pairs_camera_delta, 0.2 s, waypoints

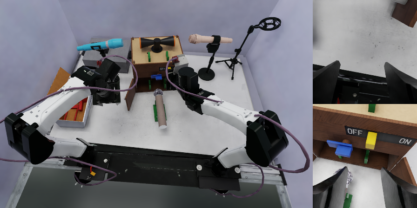R 75 -131 829, -29 -63 72, 95 -25 16, 47. L -219 -8 796, -9 12 99, 99 -6 10, 63. Camera 849, 2 -53 -85

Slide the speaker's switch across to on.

R: position x=+2 y=-2 z=+6 rotation rx=+1.4 ry=+1.9 rz=+7.7 grip=+1 | L: position x=+5 y=-1 z=+0 rotation rx=-0.4 ry=+2.1 rz=+0.6 grip=+1
